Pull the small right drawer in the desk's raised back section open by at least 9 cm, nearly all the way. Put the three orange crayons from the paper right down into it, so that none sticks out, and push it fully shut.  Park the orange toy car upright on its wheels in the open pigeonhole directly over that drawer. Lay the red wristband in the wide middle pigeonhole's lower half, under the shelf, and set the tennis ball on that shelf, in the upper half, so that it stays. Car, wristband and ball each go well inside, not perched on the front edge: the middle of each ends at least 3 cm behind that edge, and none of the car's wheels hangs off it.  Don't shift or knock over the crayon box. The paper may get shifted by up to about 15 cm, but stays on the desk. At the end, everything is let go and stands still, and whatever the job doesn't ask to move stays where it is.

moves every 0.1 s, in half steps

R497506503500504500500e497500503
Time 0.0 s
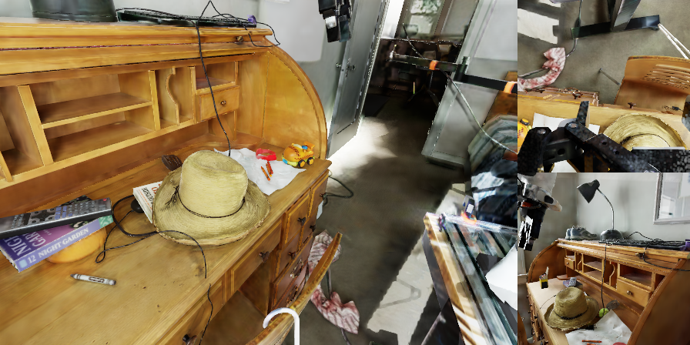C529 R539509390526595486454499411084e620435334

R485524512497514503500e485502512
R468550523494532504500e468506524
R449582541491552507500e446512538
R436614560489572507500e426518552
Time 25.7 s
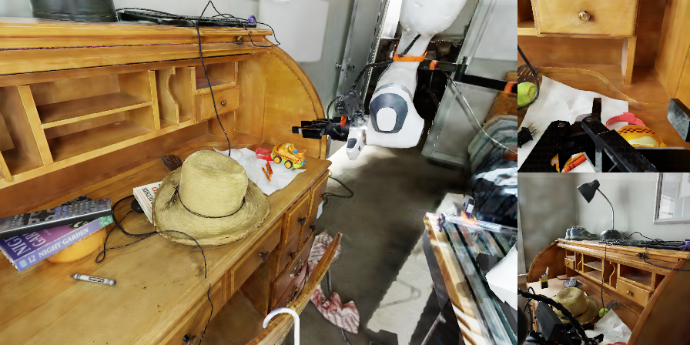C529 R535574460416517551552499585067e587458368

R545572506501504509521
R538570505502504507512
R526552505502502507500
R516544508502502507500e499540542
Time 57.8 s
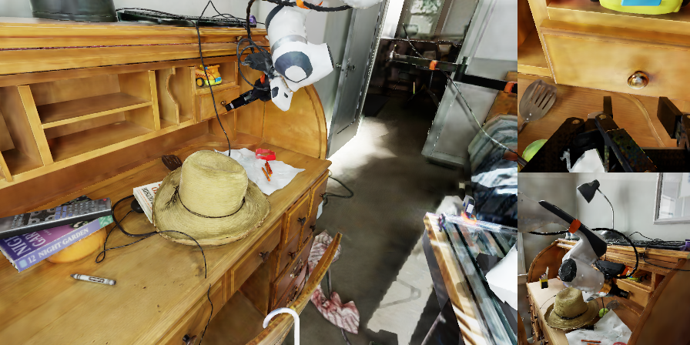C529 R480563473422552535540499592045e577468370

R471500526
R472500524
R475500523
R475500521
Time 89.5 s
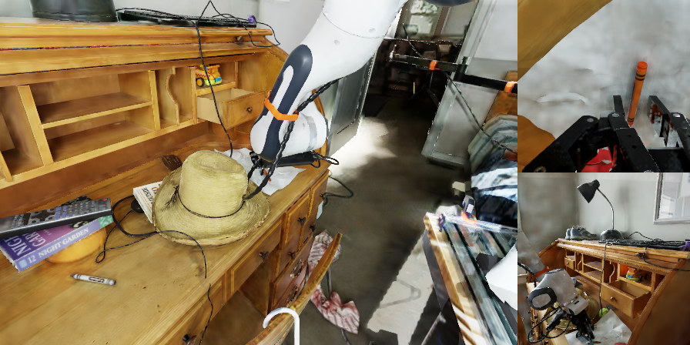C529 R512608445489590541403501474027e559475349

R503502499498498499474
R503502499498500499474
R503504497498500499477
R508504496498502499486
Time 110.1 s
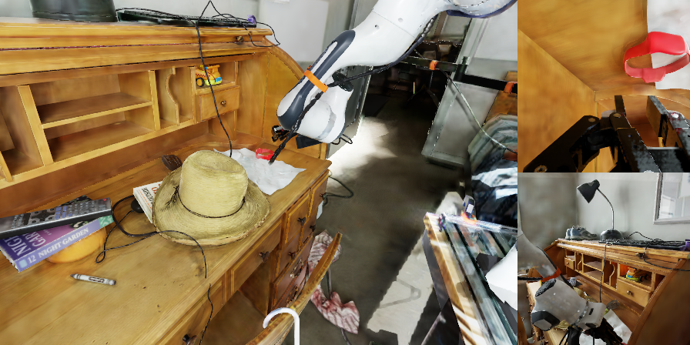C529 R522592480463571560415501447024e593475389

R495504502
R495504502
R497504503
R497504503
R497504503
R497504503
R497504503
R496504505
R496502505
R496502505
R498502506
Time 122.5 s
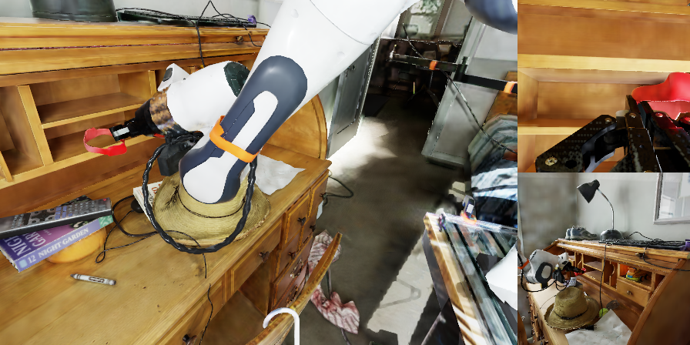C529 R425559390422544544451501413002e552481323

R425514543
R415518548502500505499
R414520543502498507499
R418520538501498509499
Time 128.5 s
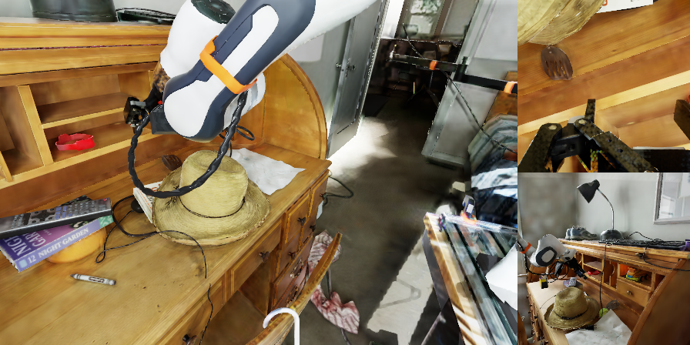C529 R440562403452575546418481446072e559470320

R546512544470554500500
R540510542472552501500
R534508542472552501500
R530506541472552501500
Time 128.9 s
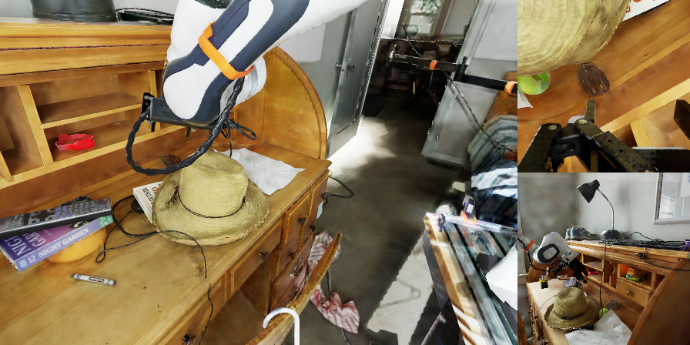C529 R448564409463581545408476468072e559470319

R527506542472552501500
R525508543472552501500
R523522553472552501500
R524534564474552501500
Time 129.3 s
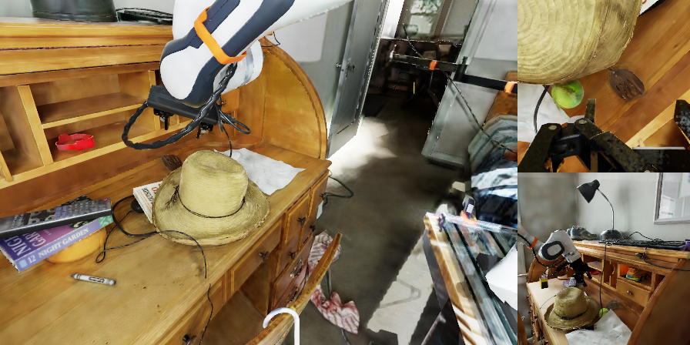C529 R455567416477589540403475500072e557472321

R519546571478550503500
R514556571482546502500
R505556562485540501500
R500560558485538501500
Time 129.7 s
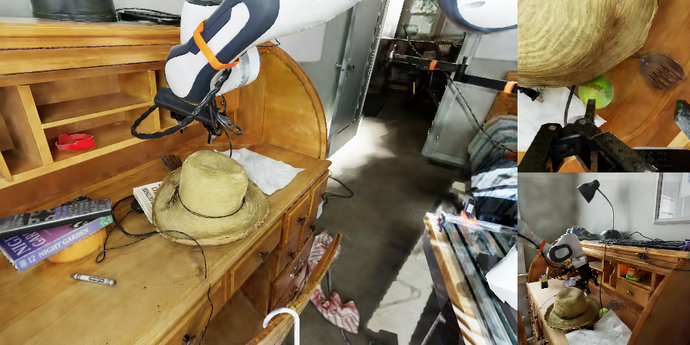C529 R461575427486592537406476524072e554478328

R497560554484536503500
R495558554484534503500
R490542539489526502500
R488536532489522502500
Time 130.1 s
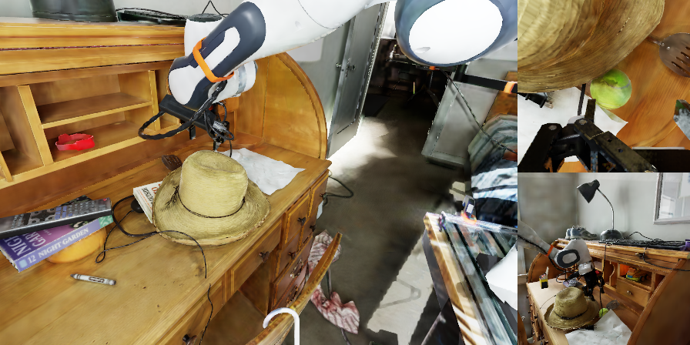C529 R465583436492594533411478539072e551485334

R485530522489520502500
R485528518489518502500
R486526516490516503500
R486522514492514504500
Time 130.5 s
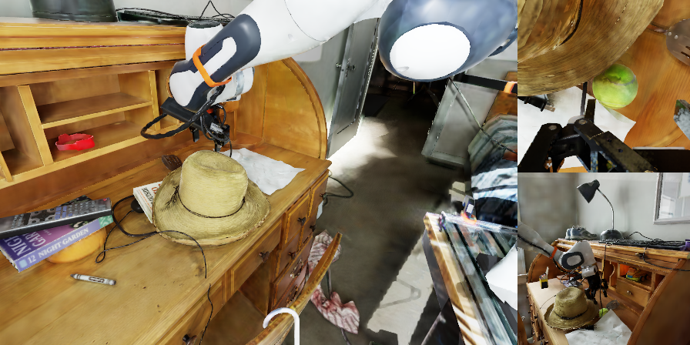C529 R466587440495595531414480547072e550489338

R486520510492512504500
R485518505492510504500
R486518503490510503500
R486518503490510503500
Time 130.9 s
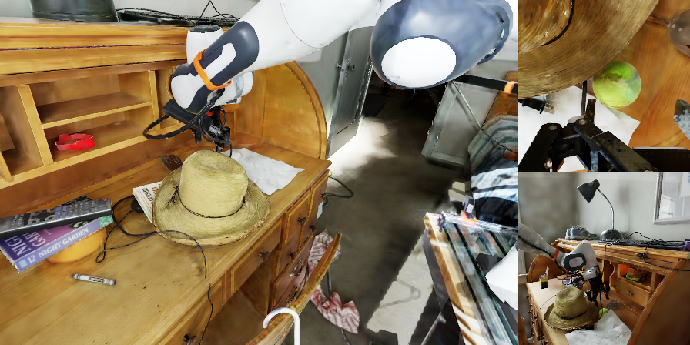C529 R466589442496595530416480550072e550492341

R486516503492510504500
R483510500493506502500
R482508496495504502500
R482506491495504502500
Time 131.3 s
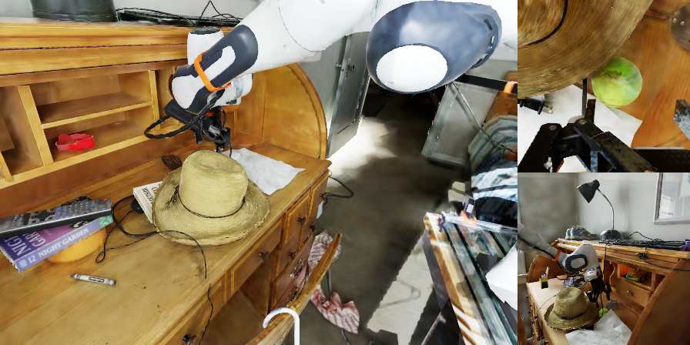C529 R467590443496595529417481553072e549493342

R483504489495504502500
R483504489495502502500
R484504490495502502500
R488504493
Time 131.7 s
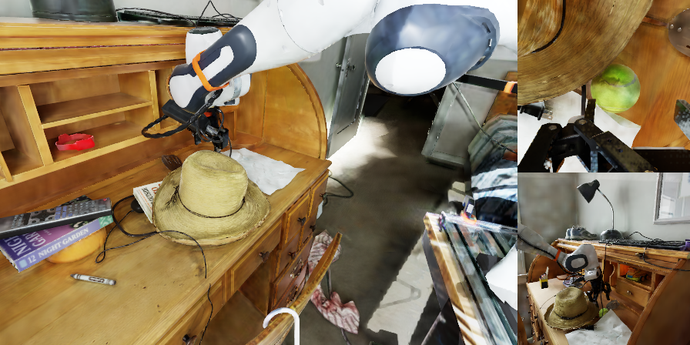C529 R465590442496596528418481554072e549494343

R492502499
hold
hold
R501498503
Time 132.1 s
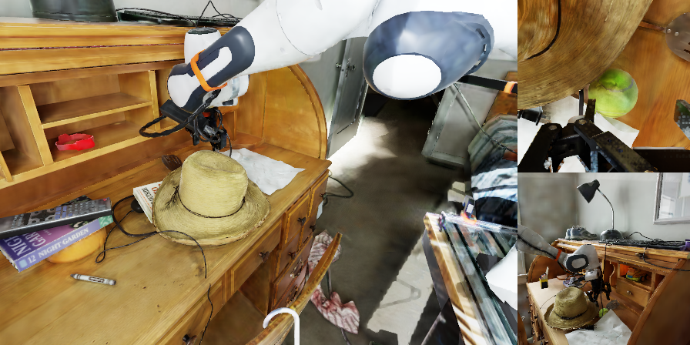C529 R464591442495596527418481554072e549495343

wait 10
R504500499
hold
hold
hold
R507508505
R511514510
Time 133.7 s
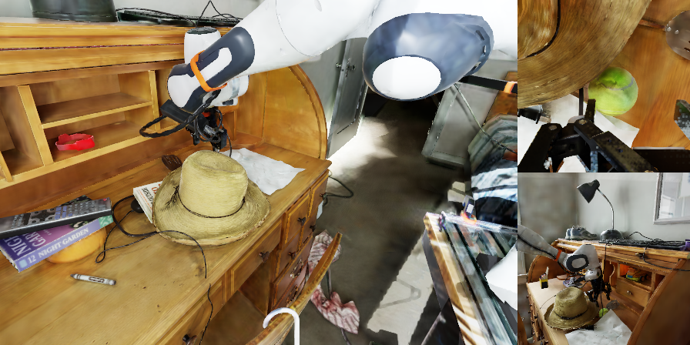C529 R465591442496596527418481555072e549496343

R520528522
R522542534
R516534531
R506538525
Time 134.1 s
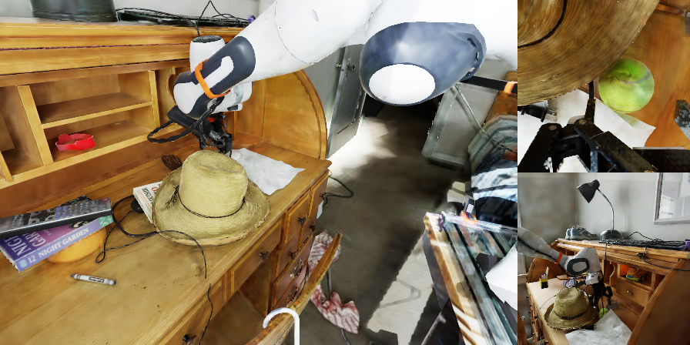C529 R469596445499596527420483557072e549497344

R495540515501494504500
R486532508501492504500
R482522508500492506500
R479514511500492506500
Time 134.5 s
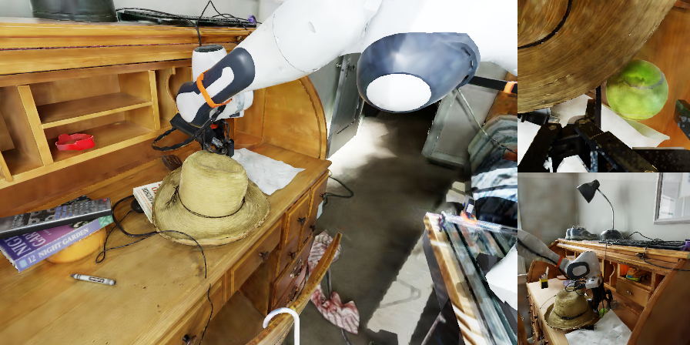C529 R470600446499596527420483557072e548500345

R476506515500492506500
R473504516499492508500
R470504517499492508500
R469504516497492508500
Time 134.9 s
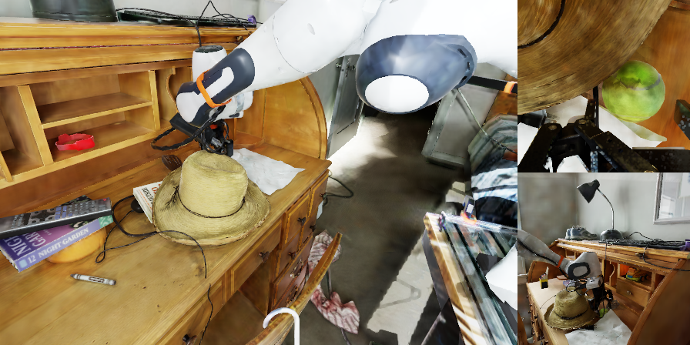C529 R469600446498596527420483557072e549500346

R470506517495492509500
R471508515495494509500
R476510513493494508500
R479510510491492507500
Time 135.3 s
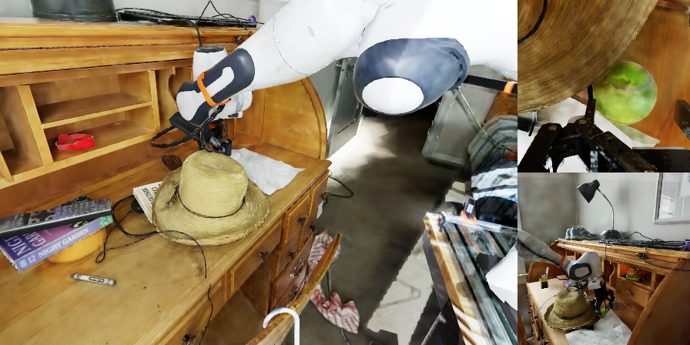C529 R468601448496597525420482558072e549501348

R483514506491492507500
R483516505493492508500
R484520503494494506500
R484522503496494505500
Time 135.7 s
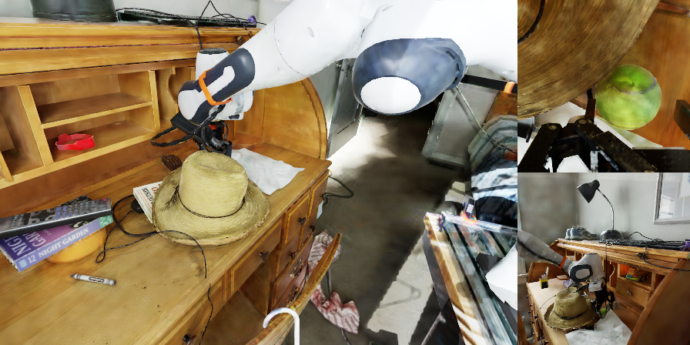C529 R467603448494597523421482558072e549502350

R485520505497492503500
R487516506499494504500
R488514509499494504500
R488512509499494504500
R488512509499494504500
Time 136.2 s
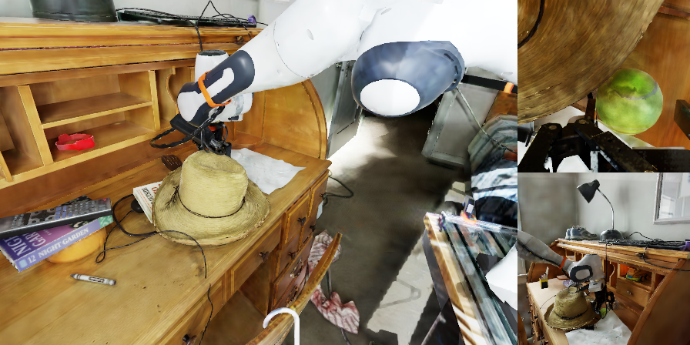C529 R467603447494597523420482558072e549503350

R488512509499494504500
R491512507499494504500
R495510507
R498510506
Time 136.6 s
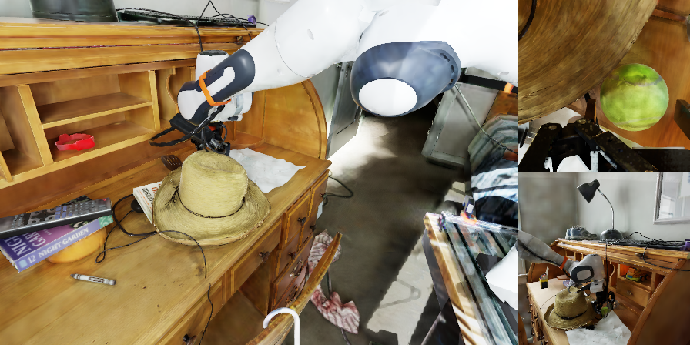C529 R466604448492597521419481556072e550503352

R501510504
R501510503
R501510503
R501510503
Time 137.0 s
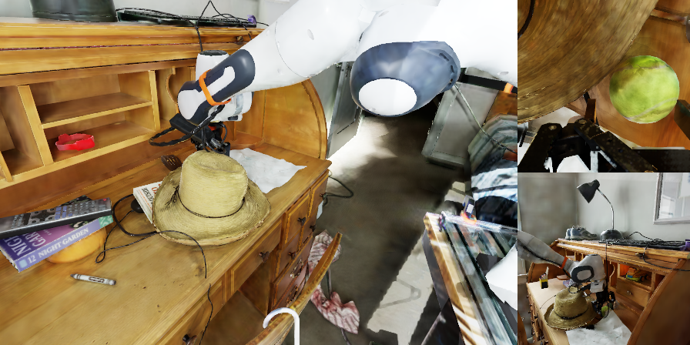C529 R465604448492597521419481556072e550503352

R501510503
R501510503
R501510503
R501510503
R501510503
R503510503
R503510503
R503510503
R502508501
R502504501
R499500497500496500500
R497496497500492500500
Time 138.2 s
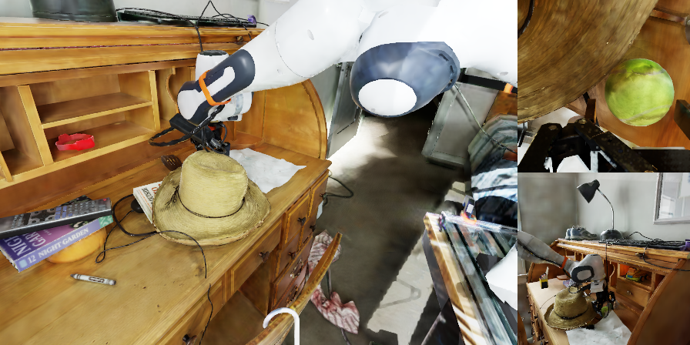C529 R465604448492597521419481555072e550504352

R493496491498490499500
R490496488497488501500
R490496488497492501500
R490498488497492501500
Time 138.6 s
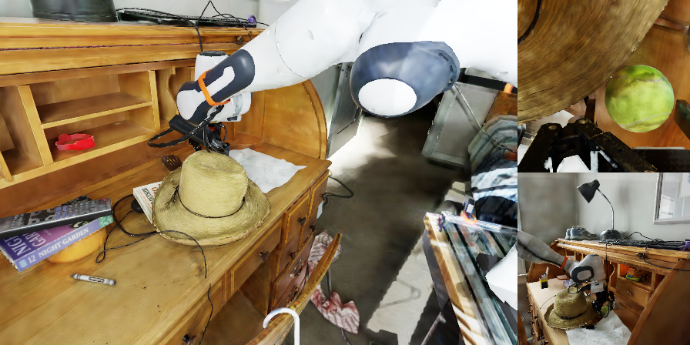C529 R464604447491598520416482552072e550504352

R490498488497492501500
R490500492499492502500
R491500495
R492498497
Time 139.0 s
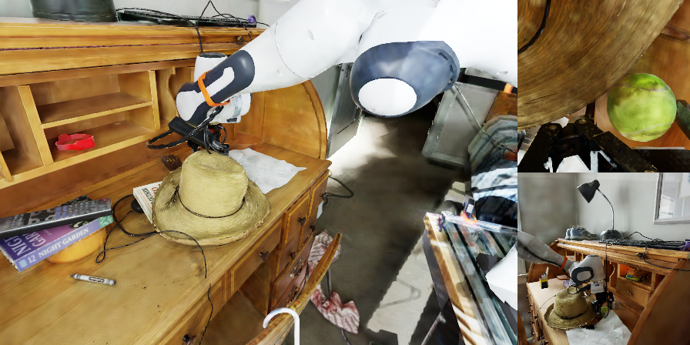C529 R464605446491598519415482549072e550504353

R494498498
R494496500
R494496500
R494496500
R493496502
R495496502
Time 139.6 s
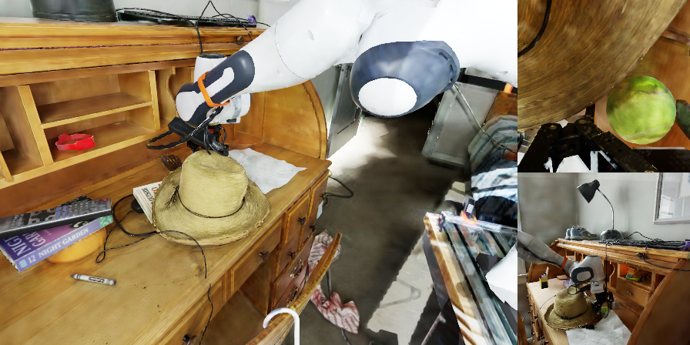C529 R463606445490598519415482549072e550504353

R497496501
R497496501
R498496499
hold
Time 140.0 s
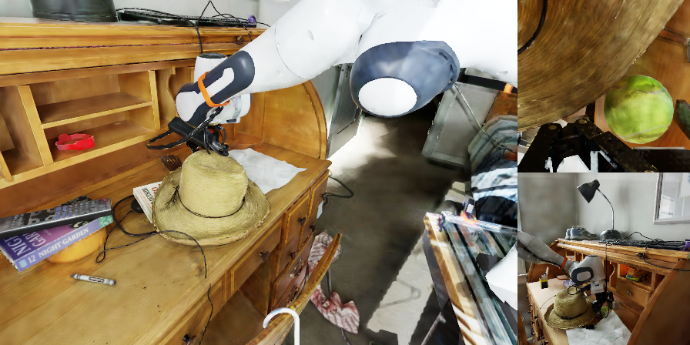C529 R463606446490598519414481548072e550504353

hold
hold
hold
R501498498498500499460
R501498498498500499460
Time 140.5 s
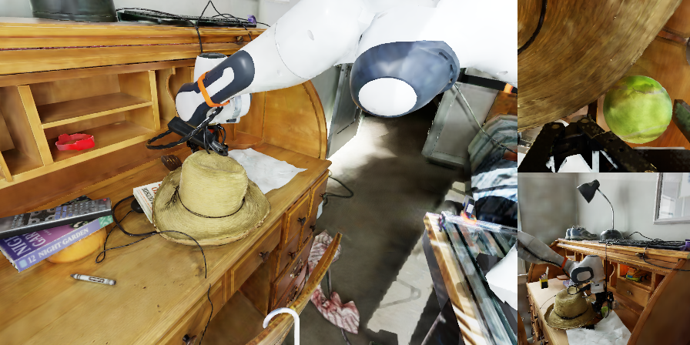C529 R463605446490598519414481548065e550504353

R501498498498502499460
R503498499498502499460
R503500499498502499460
R503500499498502499460
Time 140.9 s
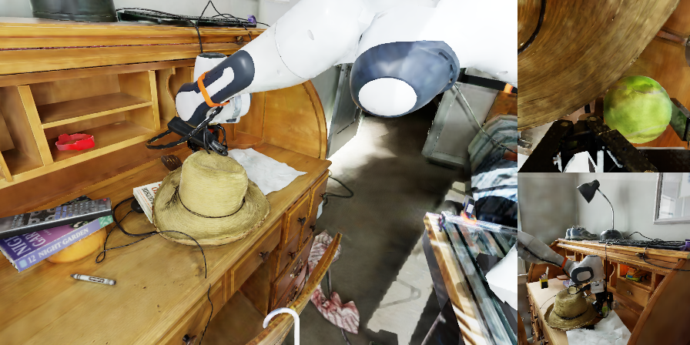C529 R463605446489598519414481548059e550504353

R503500499498502499460
hold
hold
hold
hold
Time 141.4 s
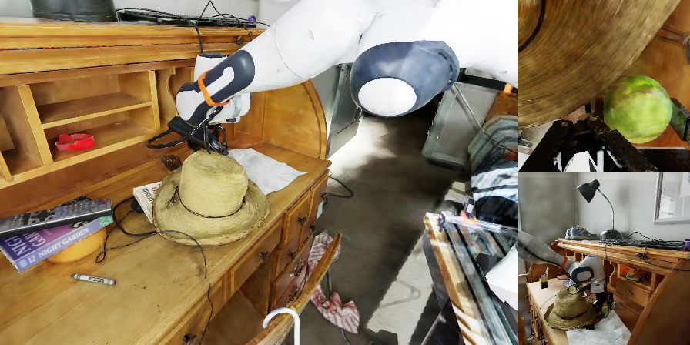C529 R463605446490598519415482549059e550504353

hold
hold
hold
hold
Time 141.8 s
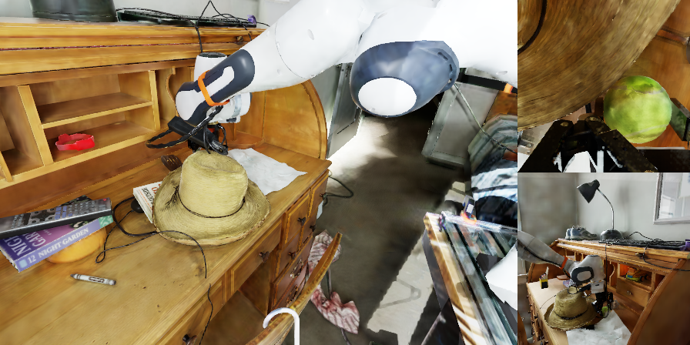C529 R463605446490598519415482549059e550504353

R501490498
R501480498
R501456496
R503432492
R510404474
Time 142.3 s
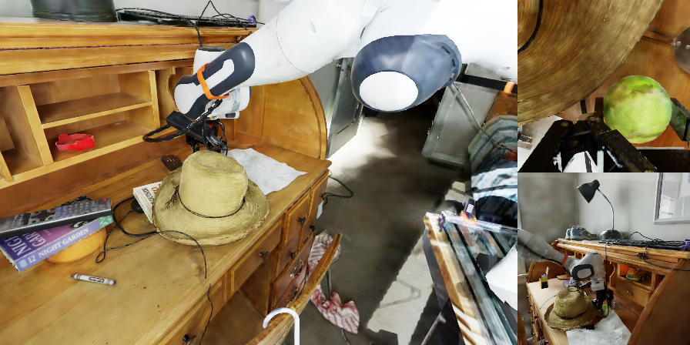C529 R461600445488598518415481549059e550501352

R519386454
R521388435508490495490
R522396421515484495490
R518416421522472493490
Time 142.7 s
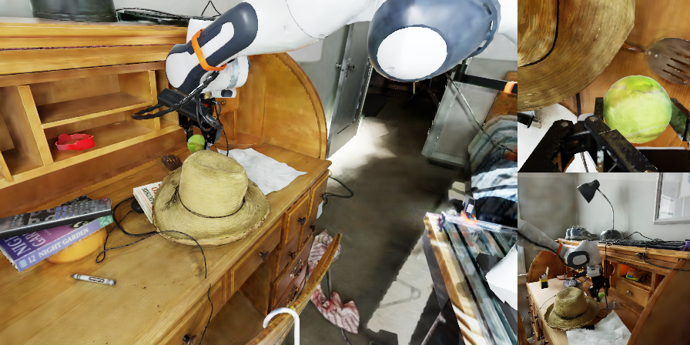C529 R459584437487597520413479545059e551490344

R513430430529464496490
R510440442536458496490
R508444448537454497490
R507442451539452497490
